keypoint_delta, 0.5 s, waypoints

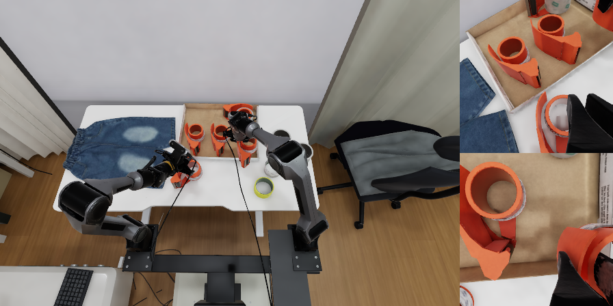R 55 937 579, 7 97 23, 99 -5 -9, 27. L -166 884 456, 38 66 65, 81 10 -57, 12. Camera 1061, 1 88 48, 100 -1 0

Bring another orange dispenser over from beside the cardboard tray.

R468522370518495514473499514 L500500500497500503505501497
